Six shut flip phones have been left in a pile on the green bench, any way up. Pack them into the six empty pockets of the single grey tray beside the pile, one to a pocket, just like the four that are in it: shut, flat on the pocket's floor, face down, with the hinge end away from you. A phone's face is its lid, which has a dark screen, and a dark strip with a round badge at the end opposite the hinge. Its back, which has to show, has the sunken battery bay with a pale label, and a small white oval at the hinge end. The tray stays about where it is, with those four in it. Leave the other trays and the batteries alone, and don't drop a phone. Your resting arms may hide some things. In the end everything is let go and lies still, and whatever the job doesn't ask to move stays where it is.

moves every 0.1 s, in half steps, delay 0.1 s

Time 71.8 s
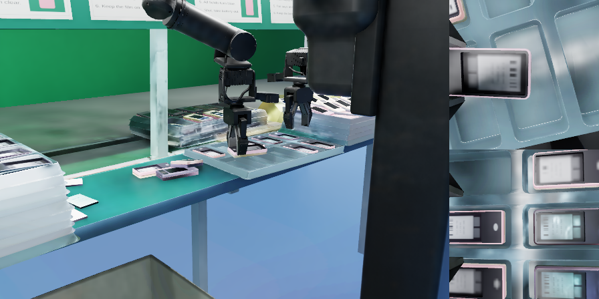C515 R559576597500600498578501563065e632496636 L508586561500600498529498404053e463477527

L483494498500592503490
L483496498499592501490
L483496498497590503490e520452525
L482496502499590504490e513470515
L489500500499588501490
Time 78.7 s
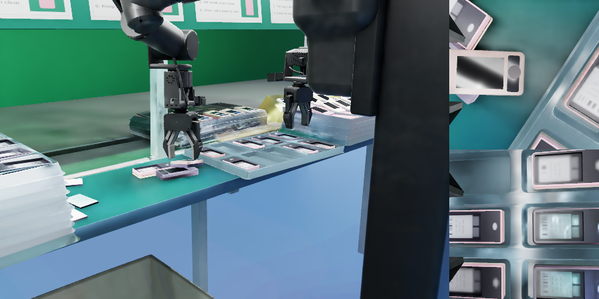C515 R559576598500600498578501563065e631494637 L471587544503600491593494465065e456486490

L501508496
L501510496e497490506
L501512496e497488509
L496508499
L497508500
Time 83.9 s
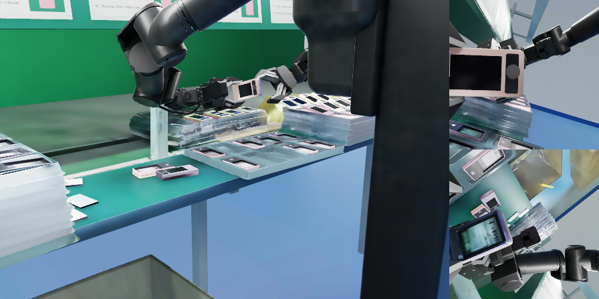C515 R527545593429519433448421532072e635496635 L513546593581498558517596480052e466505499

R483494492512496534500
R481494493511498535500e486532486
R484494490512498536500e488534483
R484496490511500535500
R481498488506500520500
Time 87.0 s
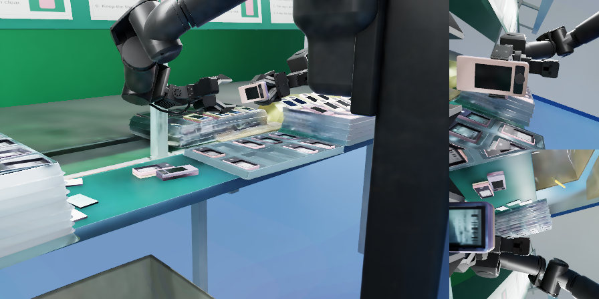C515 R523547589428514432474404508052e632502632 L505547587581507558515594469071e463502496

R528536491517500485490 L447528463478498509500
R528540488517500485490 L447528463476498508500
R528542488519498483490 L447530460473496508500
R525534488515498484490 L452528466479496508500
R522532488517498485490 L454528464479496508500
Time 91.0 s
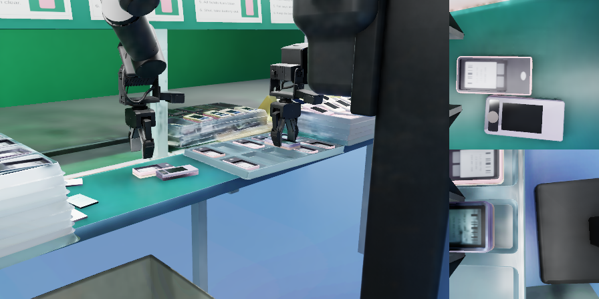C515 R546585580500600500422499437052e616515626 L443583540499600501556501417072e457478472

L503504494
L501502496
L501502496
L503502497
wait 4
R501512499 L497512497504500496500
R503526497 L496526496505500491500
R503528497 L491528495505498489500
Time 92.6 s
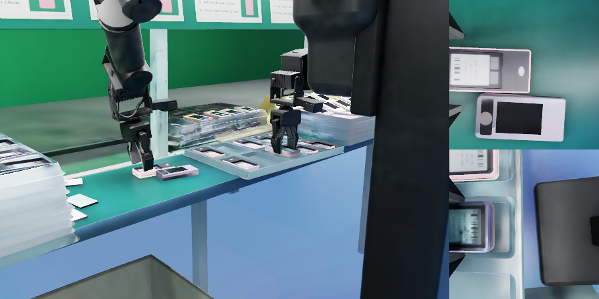C515 R546591580500600500422500437052e616516625 L443591539512599507556499417072e458481472

R500502497501500499514 L499510504
R500502494500500500511 L500508506
R500502497 L500508506
R501502496 L502508504
L502506504
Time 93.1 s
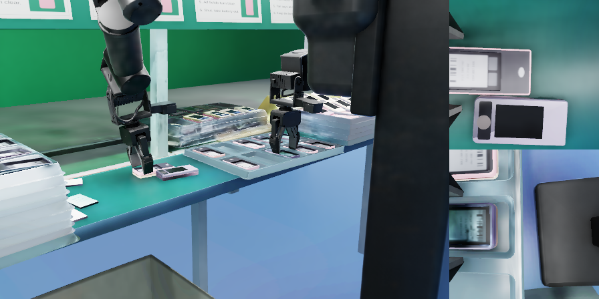C515 R546591580500600500422500438065e615516625 L443594539513599507556499417072e458483473

Re494494506 L500506503
Re493494507 L500506503
R497498503 L501504501
hold
hold
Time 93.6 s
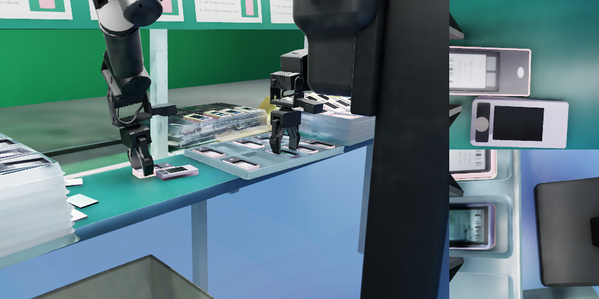C515 R546591579500600500422500437065e615516625 L443595539513599507556499417072e458483474

hold
hold
hold
hold
hold
R500484500 L499500501500500500466
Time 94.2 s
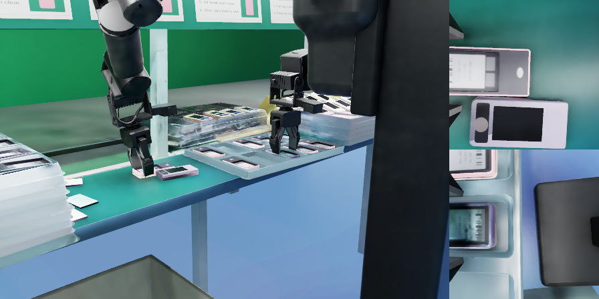C515 R546591579500600500422500437065e615515626 L443595540513599508556499417072e458483474

R500466500 L497500503500500500466
R499460504 L497500503500500500476
R499464504 L499500501500500500486
R499470504 L506472508499488501486
R499472504 L513444512497478503486
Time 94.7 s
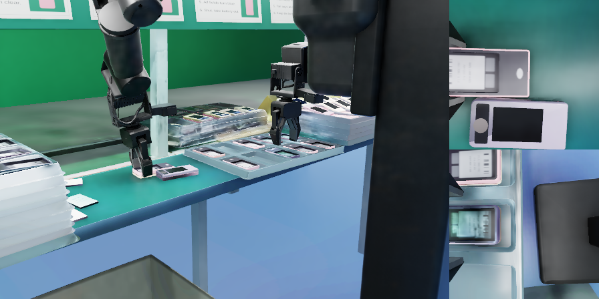C515 R546584579500600500422500437065e615514627 L444595540513599507557498418052e458483474

R499482504 L508446518501484501490
R499486504 L521464531501486501490
R502486504e493484513 L541474539500482503490
R499486504e492482514 L549476547501486501490
R500488506 L549484547501484501490
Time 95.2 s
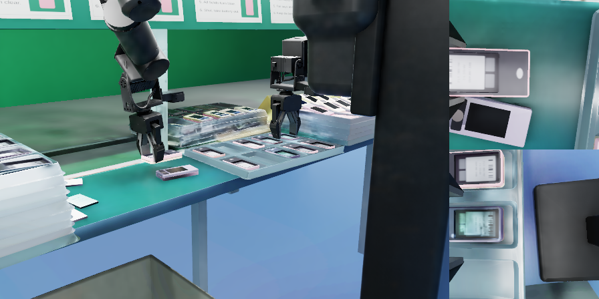C515 R546579579500600500422500437065e614512629 L451586545510599507571498429052e457481474

R502488504 L552492550501480501490
R503492503 L551496543500486500490
R500494503 L549498541500484500490e505536535
R500494503e493488510 L553498545500478500490e508546541
R499494504e492484512 L550500537500484497490
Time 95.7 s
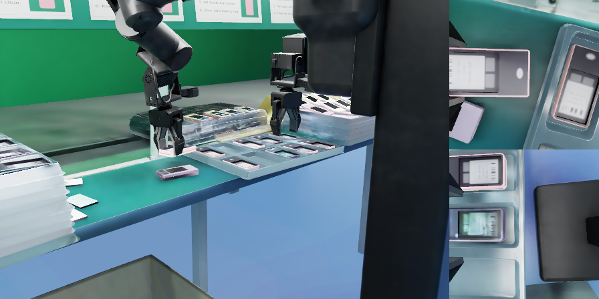C515 R546577579500600500422500437065e614511630 L462585555507599508582499443052e457487482

R500496506 L549500538500484500490
R502500504 L551500543500478503490
L545498537501486499490
L543500536500484497490
L545502540500474500490
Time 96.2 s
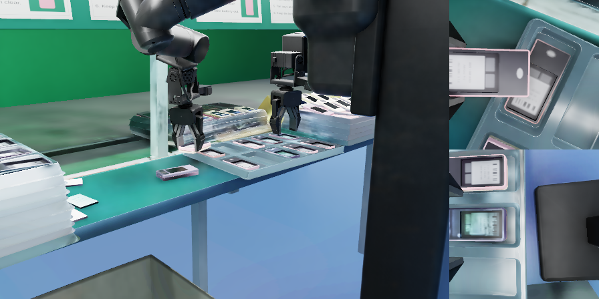C515 R546576579500600500422500437065e612509631 L474585563505600508590499457052e461497492

Re492488509 L561500549501472499490
Re489486512 L563504544500472497490
L551500545501472499490
L542500543500470500490
L542502540500470500490
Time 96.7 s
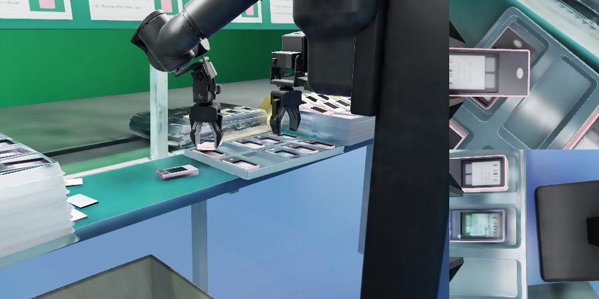C515 R546576579500600500422500437065e612507632 L487585574501600509598500481052e469509504

L545504534501470499490
L543504530501470499490e506502517
Re490488507 L537504527500472500490e496490516
Re489486509 L523500525500474503490
L526500525501474501490
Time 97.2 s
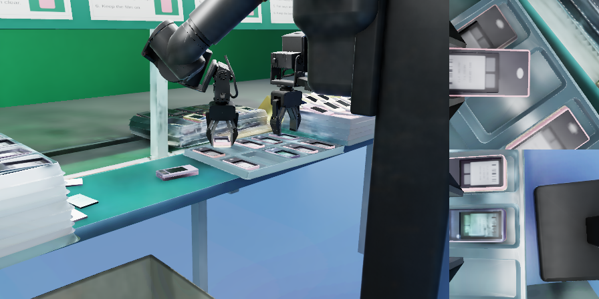C515 R546576579500600500422500438065e611506633 L498585582499600510600500508052e474514509

L530502520500474500490
L532502519501472499490
L529502519501472499490e506506503
L524500515501476499490e500498503
L509498508501486501490
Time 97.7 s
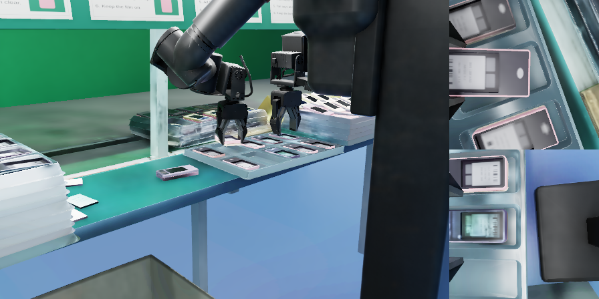C515 R546576579500600500422500437065e610505634 L505586588496599510594500533052e478517510

L506498508501486501490
Re490490507 L509500508501482501490
Re490488507 L513498510503482500490e496496502
L507498507501490499490e486484506
L499498504501490501490
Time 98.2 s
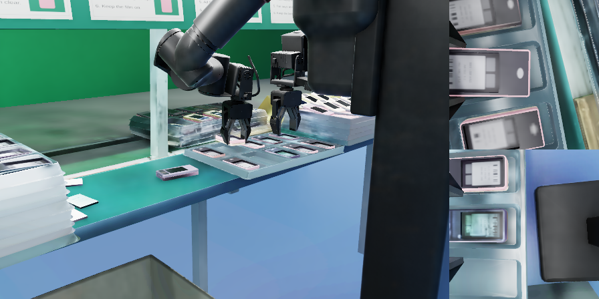C515 R546576579500600500422500437065e609504634 L508586589495599510589500546052e479518510

L497498509503484503490
L506500506501482501490
L507498507503478500490e497498500
L507498507503474500490e496496499
L500498503501486501490
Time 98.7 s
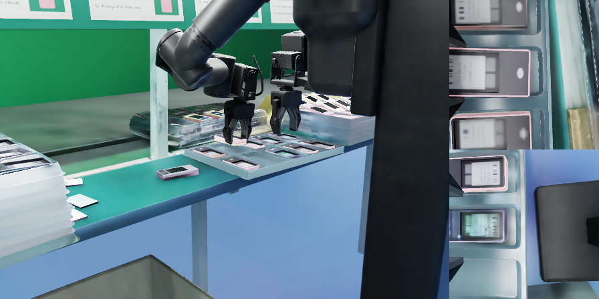C515 R546576579500600500422500437065e609504635 L509586591492599510579500561052e479518510

hold
hold
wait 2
L499512501
L499526501501502501490
L500528497
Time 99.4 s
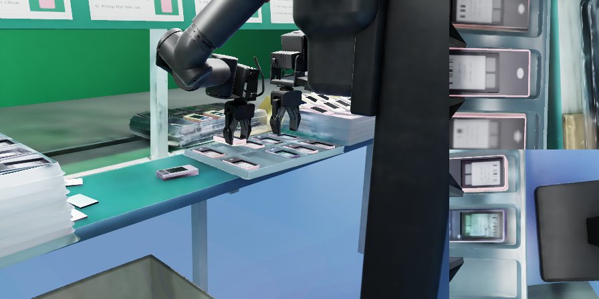C515 R546576579500600500422500437065e609504635 L509587591491599511577500564052e478518510

L503520497e492490506
L501514499e489486509
L493508502
L494504503500500500514
L497502503500500500514
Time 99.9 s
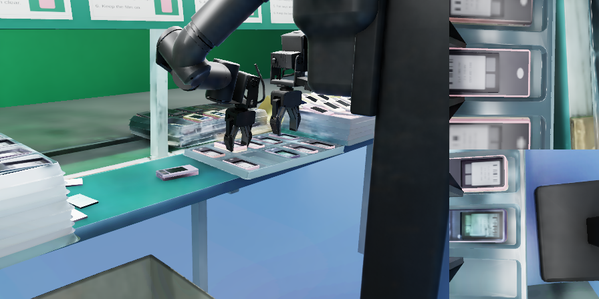C515 R546576579500600500422500437065e609504635 L509592591491599511578500563053e477516511

L493472496499514501512
L488442489496528502500e458452510
L467448474497530503500e448442494
L448466459499530504500
L457486461497520503500
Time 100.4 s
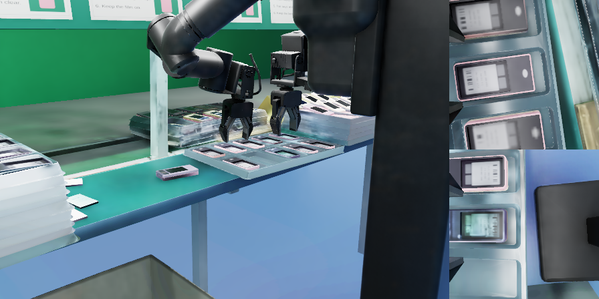C515 R546576579500600500422500437065e609504635 L506584586494599510588501548066e471509511

L458492463497520503500
L458496452496526502500
L464496466497516503500
L464498466497518503500
L462500453496530502500e478466476
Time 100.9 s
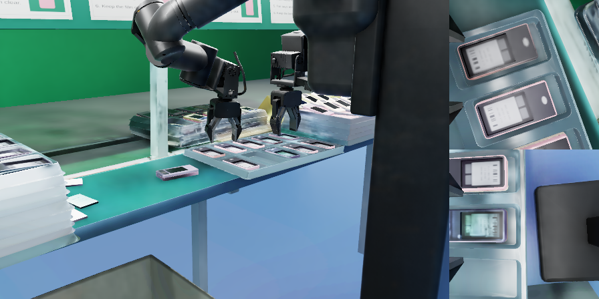C515 R546576579500600500422500437065e609504635 L498583576494600508595503530066e464502504

L449500446494532503500
L451498450497530503500
L454498453497530503500
L458498454496532502500
L462498458496532502500
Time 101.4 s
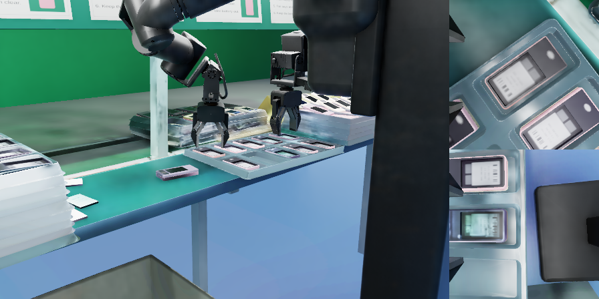C515 R546576579500600500422500437065e609504635 L487583563496600506600504500066e460495497

L464498460496530502500
L467498463497530500500
L468498464497532500500
L472498465494532500500
L474496467494532500500
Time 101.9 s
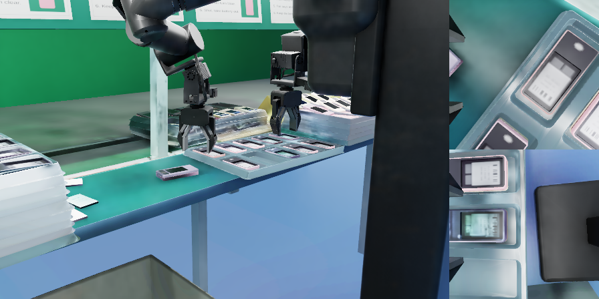C515 R546576579500600500422500437065e609504635 L479584553498600504596503471066e458490491

L475496471497532500500
L477496472497530500500
L478498474497530500500
L480498481497530500500
L486498486499518501500
